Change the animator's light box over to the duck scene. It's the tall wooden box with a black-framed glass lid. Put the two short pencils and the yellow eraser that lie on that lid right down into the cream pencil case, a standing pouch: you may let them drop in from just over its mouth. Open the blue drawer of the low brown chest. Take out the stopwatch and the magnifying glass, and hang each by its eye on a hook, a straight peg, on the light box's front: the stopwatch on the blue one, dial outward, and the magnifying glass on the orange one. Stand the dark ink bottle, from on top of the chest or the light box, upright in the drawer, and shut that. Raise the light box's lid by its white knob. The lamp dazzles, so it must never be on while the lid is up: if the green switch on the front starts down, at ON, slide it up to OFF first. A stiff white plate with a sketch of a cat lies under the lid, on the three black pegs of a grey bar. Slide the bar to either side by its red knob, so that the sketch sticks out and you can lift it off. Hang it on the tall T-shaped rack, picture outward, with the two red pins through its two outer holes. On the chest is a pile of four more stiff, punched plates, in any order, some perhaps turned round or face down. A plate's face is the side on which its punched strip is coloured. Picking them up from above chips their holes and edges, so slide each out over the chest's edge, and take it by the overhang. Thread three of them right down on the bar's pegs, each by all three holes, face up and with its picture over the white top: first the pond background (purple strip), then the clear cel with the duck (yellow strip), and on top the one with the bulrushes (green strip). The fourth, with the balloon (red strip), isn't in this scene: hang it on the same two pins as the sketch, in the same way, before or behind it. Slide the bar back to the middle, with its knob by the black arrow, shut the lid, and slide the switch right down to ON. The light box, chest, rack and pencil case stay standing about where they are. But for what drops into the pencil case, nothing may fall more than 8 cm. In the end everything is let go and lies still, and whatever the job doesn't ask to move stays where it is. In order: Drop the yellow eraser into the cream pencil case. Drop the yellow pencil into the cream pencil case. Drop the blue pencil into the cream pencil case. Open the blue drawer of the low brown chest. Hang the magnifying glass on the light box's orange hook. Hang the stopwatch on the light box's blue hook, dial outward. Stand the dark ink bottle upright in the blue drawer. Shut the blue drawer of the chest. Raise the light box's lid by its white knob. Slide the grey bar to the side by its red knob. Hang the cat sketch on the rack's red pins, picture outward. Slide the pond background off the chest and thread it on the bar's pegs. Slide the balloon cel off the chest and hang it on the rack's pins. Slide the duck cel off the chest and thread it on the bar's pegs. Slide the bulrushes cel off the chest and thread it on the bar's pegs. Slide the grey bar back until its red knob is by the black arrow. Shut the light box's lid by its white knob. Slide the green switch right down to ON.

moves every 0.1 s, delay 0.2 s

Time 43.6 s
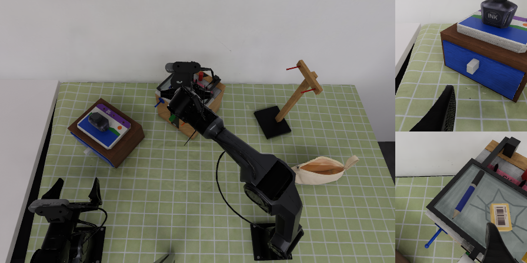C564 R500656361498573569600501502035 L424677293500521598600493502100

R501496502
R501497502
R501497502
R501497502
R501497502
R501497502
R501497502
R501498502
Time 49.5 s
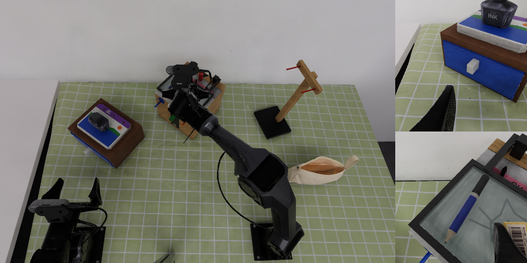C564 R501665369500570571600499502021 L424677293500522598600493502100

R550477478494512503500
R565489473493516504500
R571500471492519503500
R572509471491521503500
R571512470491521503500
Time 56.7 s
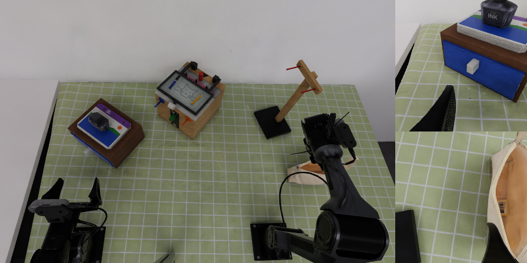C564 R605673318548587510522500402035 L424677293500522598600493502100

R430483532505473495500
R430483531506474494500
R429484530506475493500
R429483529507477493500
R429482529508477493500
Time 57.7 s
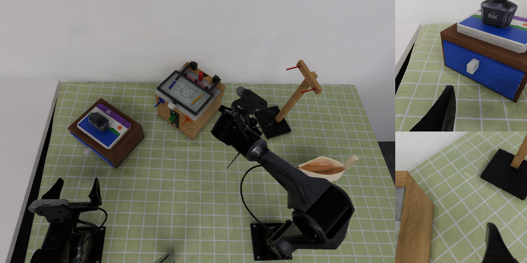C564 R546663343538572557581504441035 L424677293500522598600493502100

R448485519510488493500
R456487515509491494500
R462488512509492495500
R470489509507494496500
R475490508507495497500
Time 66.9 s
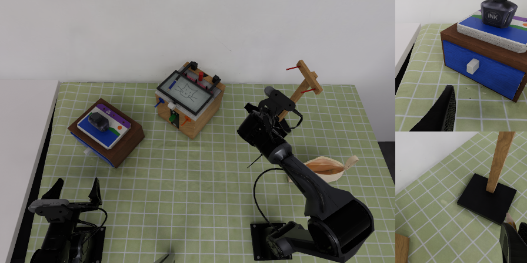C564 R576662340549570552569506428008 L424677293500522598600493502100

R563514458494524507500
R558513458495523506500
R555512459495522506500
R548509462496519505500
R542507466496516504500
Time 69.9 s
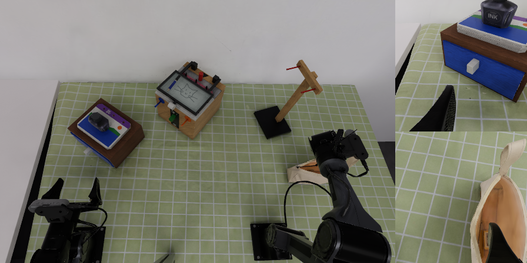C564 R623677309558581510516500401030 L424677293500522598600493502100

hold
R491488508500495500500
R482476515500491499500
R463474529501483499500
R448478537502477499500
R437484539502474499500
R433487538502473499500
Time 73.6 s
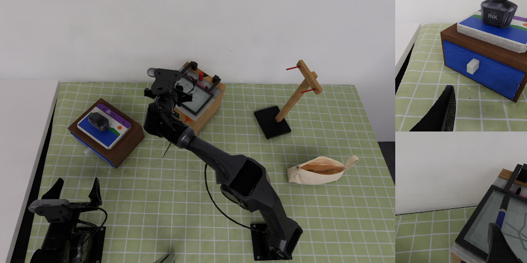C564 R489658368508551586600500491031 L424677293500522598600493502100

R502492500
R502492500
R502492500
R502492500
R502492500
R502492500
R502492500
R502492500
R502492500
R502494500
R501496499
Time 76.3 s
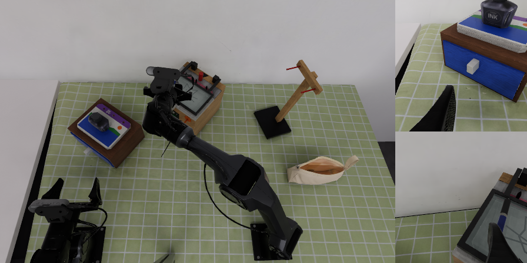C564 R489658370509550586600500490031 L424677293500522598600493502100

R503511519
R501509515
R500507509
R499506506
R499505504
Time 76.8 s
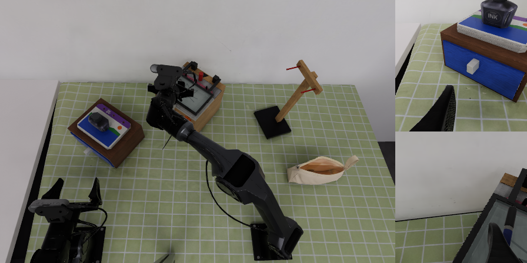C564 R491664377510550586599498490031 L424677293500522598600493502100

R500506503
R501507502
R501507502
R501506502
R501503502
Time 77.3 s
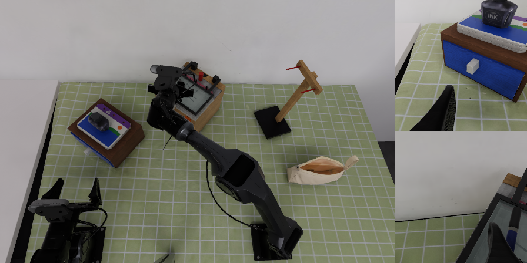C564 R491665377509550586600498490031 L424677293500522598600493502100

R501502502
R501502502
R501502502
R501502502
R501501502
hold
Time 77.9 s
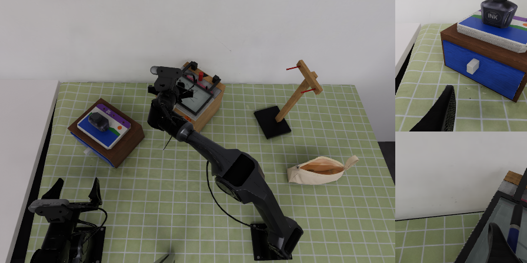C564 R491666377509550586600498491031 L424677293500522598600493502100

hold
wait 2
R500500500500501500495
R500499500500501500495
R500499500500501500490
R500500500500501500490
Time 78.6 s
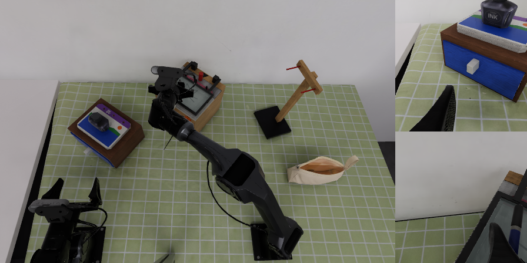C564 R491666378509550586600499491028 L424677293500522598600493502100

R500500500500501500490
R500499500500501500491
R500500500500501500492
R500500499500501500494
R500500499500500500495
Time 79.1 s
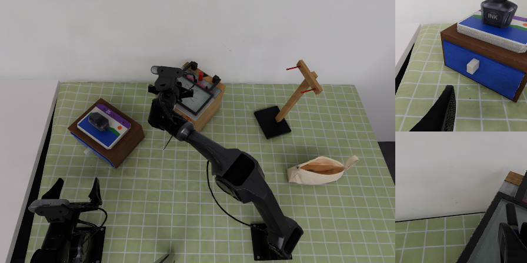C564 R491666378509550586600499491010 L424677293500522598600493502100

R501500499500501500495
R501500499500501500495
R501500499499500500505
hold
hold
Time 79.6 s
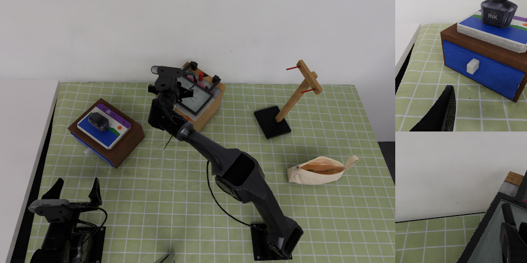C564 R491666378509550586600499490008 L424677293500522598600493502100

hold
R507488495498502501500
R512476491497502501500
R532473481492506503500
R550473472489509505500
R565481468487512506500
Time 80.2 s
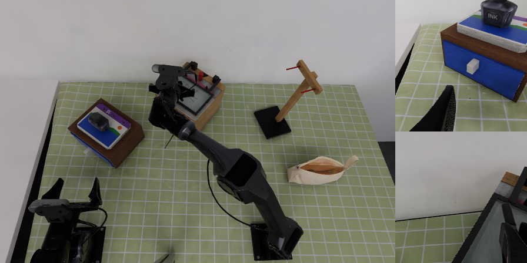C564 R494661376509553585599500489008 L424677293500522598600493502100

R570491468487513506500
R572498469488514505500
R571502469490515505500
R571503470491516504500
R571504470492516504500
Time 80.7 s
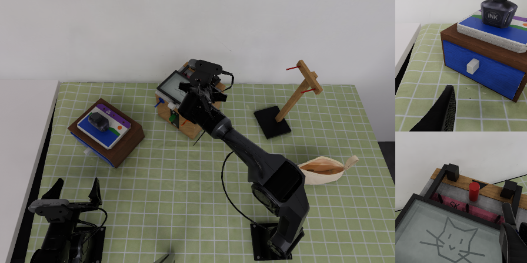C564 R523655364520567572596504471009 L424677293500522598600493502100

R571506469493517504500
R570508468494518504500
R569510467495519504500
R568511466495519503500
R568512465495520503500
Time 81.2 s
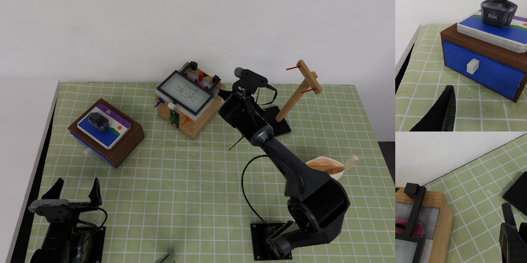C564 R551656353530573561587505451009 L424677293500522598600493502100

R567512463496520503500
R565513461496521502500
R564514459497522502500
R562515458497523502500
R561515456497523502500
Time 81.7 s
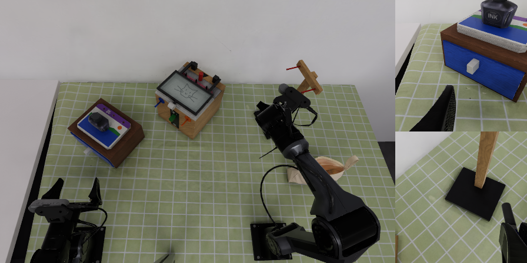C564 R583661338545577545568504426009 L424677293500522598600493502100

R557514457497523502500
R554513458498523502500
R547511462498521502500
R542509466498519502500
R535508473499516502500
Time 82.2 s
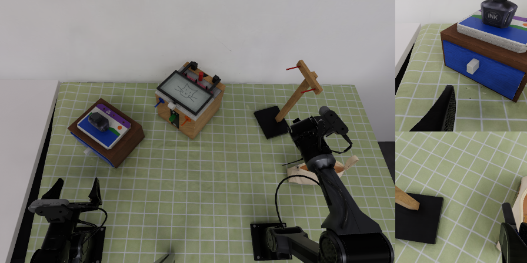C564 R609667320556579524539501408009 L424677293500522598600493502100

R531508478499514501500
R523510484499511501500
R518513488499509501500
R512515493499506501500
R507517497499503501500
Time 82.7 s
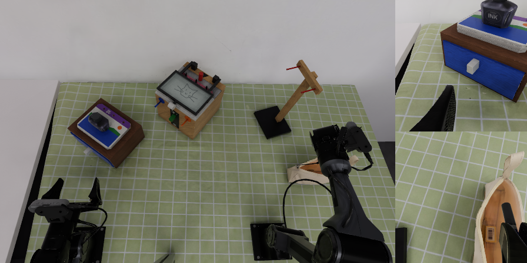C564 R621670310558581512520500402009 L424677293500522598600493502100

R504515500
R502513501
R501509502
R501507502
R501506502
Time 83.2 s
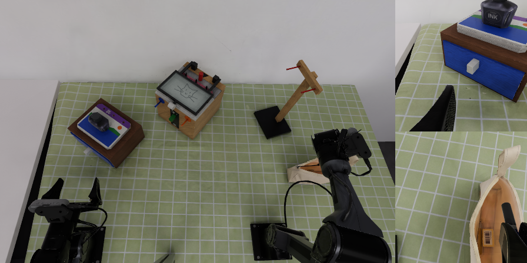C564 R623675309557581510517500402009 L424677293500522598600493502100

R501506501
R501505501
R501504501
R501503501
R501503501
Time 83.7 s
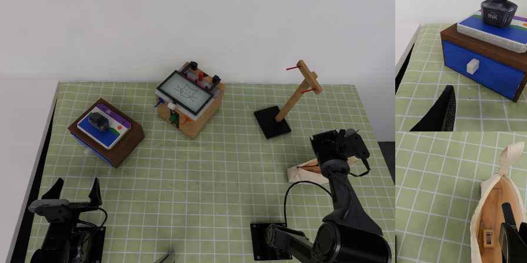C564 R623676309557581511517501402009 L424677293500522598600493502100

R501502500
hold
hold
hold
R500501500500500500515 L498499503491501506460
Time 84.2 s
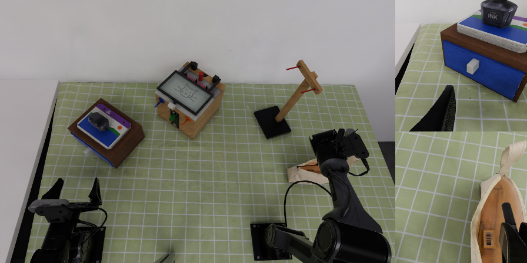C564 R623676309558581510517500402009 L424677293500522598600493502100

R500501500500500500515 L497499505482502513460
R500500500500500500509 L494499512471506518460
L492502517463510521471
R500495500 L491508518464512518484
R500495500 L492508517474513510495
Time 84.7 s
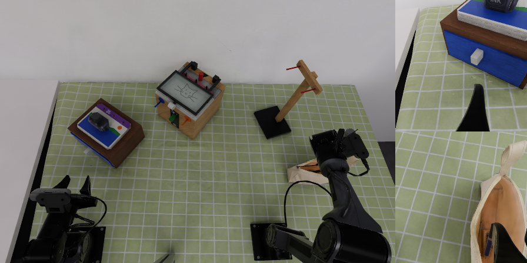C564 R623676309558581510517500402022 L422677296497549587600510498041

R500490501 L494511520474517505500
R500487501 L492513525474520502500
R499485500 L489514528474522501500
R499488499 L488514526480522498500
R498489499 L488512523485522496500
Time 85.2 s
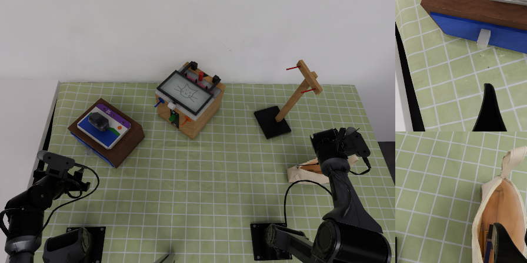C564 R624674310558581510518499402022 L417682305508580560595513470037

R498490499 L490512520490520494500
R498491499 L493511518494517494500
R498492499 L498511514496512495500
R498494499 L502511511498508496500
R498494499 L505510507498504497500
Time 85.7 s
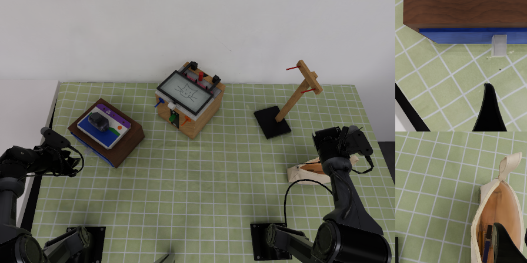C564 R624673310558581510518499402022 L412687313524587544585503448037

R498494500 L505508505499502498500
R498495500 L504505504
R498495500 L504504504
R498495499 L504504503
R498495499 L504504502
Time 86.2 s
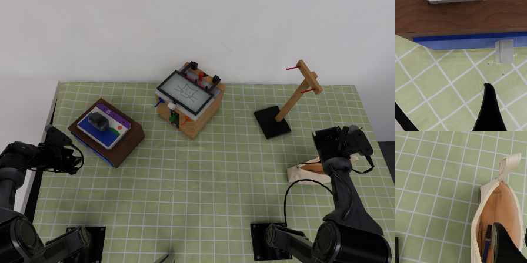C564 R624672310558581510518499402022 L412691316527587541583500445037

R498495500 L504504501
R498495500 L504503500
R498495499 L504503500
R498495499 L504502500
R498495500 L504502500
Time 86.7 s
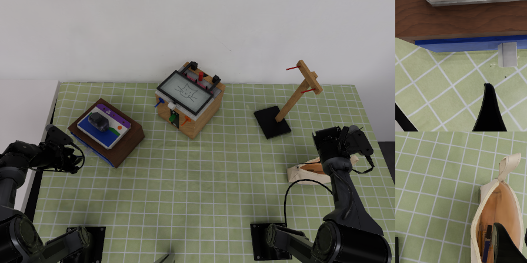C564 R624672310558581510518499402022 L413692316527587541583500444037

R498495500 L504502500
R498495500 L504502500
R498495500 L504502500
R498495499 L503502499
R499496499 L502501499
R499497500
R499498500
R499498500
hold
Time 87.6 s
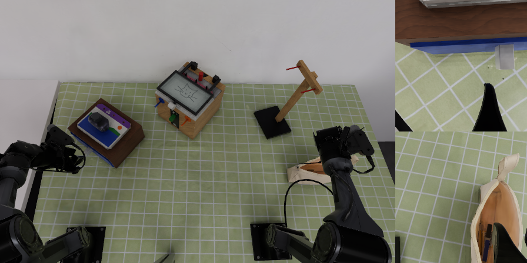C564 R623671310558581510517500401022 L413692316528587541583499444037

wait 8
L503507505500501500494
L506513509500501500494
L507515511
L505514511
L504511510
L503509509
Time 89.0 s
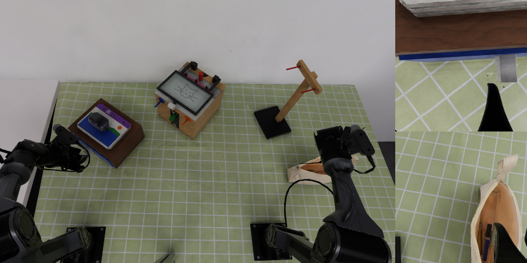C564 R623671310558581510517500401022 L416696319529587540582498443031

L502507507
L502507506
L501505504
L500503503
L500502502
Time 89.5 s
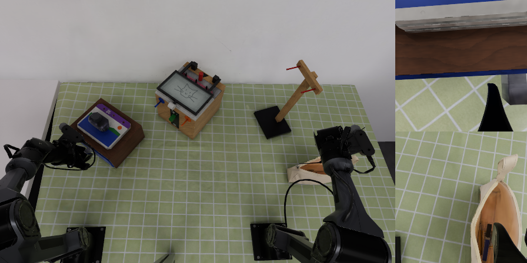C564 R623671310558581510517500401022 L417700322529587540582498443031

L500502502
L500502502
L499501502
hold
hold
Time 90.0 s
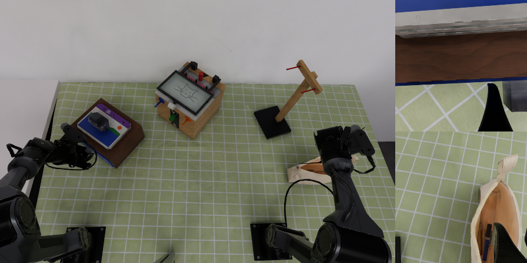C564 R623671310558581510517500401022 L418700322529587540582498443031

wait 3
L499500501501500500494
L499500501501500500494
L499500500501500500488
L499500499500500499488
L499500499500499499489
L500500499500499499491
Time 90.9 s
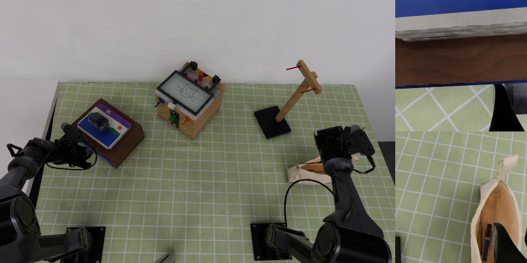C564 R623671310558581510517500401022 L418700323529587541582499443015

L500500499499499500492
L500500498499500500495
L500500498499500499495
L499500498499500499504
hold
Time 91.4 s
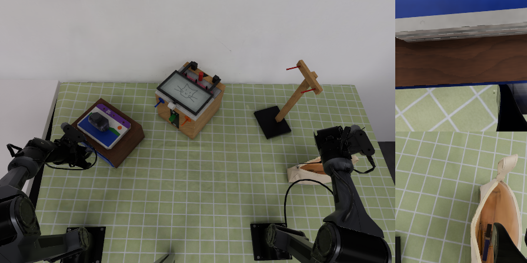C564 R623671310558581510517500401022 L418700323529586541582500443014

hold
hold
L492501488
L484501477
L478501468
L476501465
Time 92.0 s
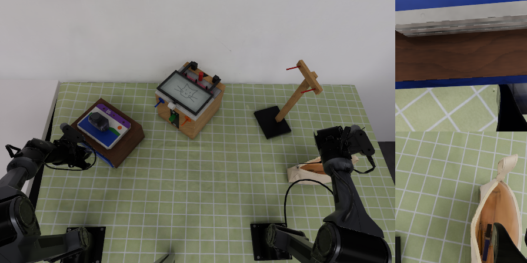C564 R623671310558581510517500401022 L416700320530586541582499443014

L476501465
L476501465
L478501468
L479501471
L483501476
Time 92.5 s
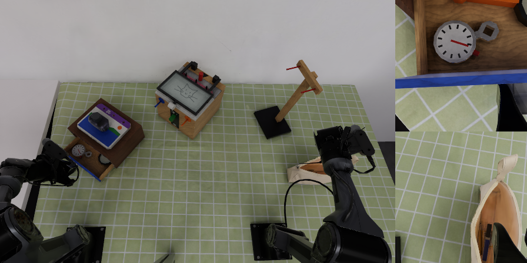C564 R623671310558581510517500401022 L407700307530586541582498443014

L485500479
L487500482
L489500485
L491500488
L493500490
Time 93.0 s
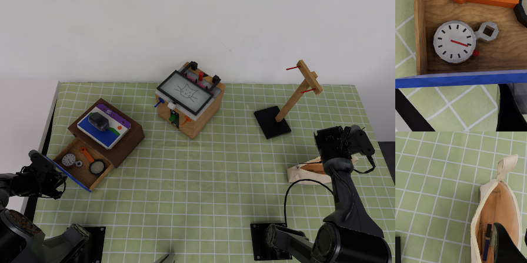C564 R623671310558581510517500401022 L401700299531586541582498443014

L494500492
L496500494
L496500495
L496500495
L497500496
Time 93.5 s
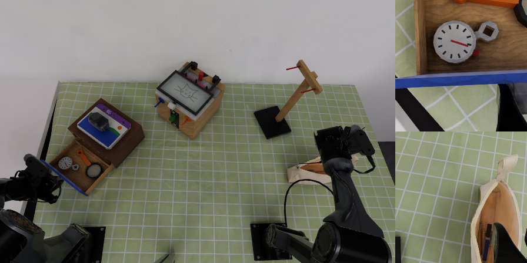C564 R623671310558581510517500401022 L400700297531586541582498443014

L497500496
L497500496
L497500496
L497500496
L497500496
L497500496
L497500496
L497500496500500502521
L497500496500500502521
L499500497499500501512
L500500498
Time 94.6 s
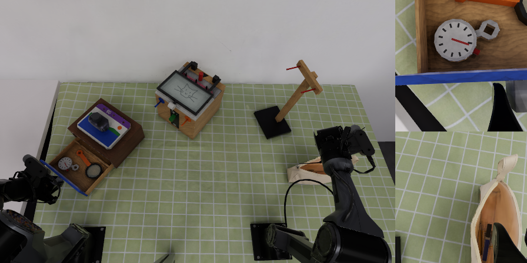C564 R623671310558581510517500401022 L399700296530586542582498444028

L500500498
hold
L497487495
L494474491
L502463495498499502500
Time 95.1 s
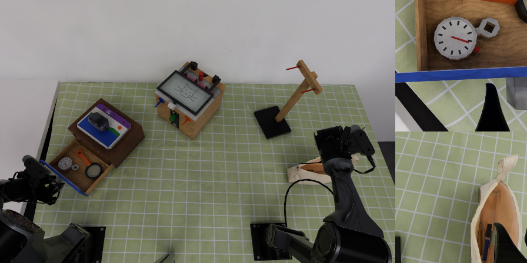C564 R623671310558581510517500401022 L399700296530586541582498443034

L511459501496498503500
L519467509495498503500
L522475514496498502500
L521484515
L519487515498500500500
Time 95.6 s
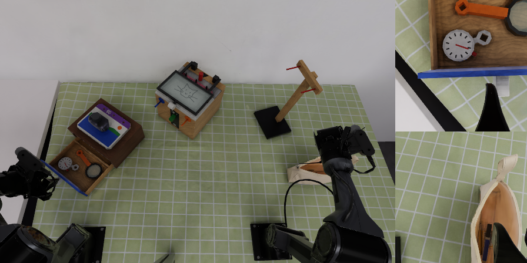C564 R623671310558581510517500401022 L402686298526589539583500444034

L515490512
L512491510
L509493508499501501500
L507493506499501502500
L505494505
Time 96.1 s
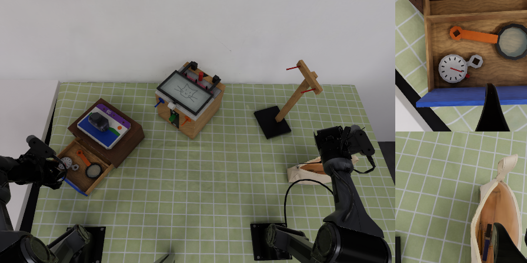C564 R623671310558581510517500401022 L408683303527589537583498444034

L503495503
L502496502499500502500
L501496502
L501497501
L500497500
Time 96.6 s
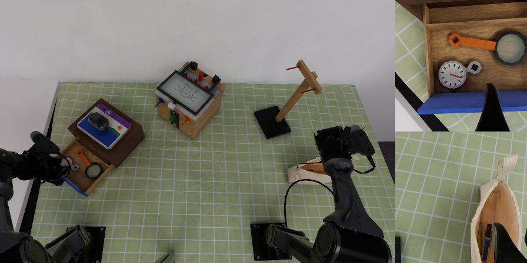C564 R623671310558581510517500401022 L409682304525590535582499443034

L500498500
L500498500
L500498500
L500498500
L500498500
L500498500
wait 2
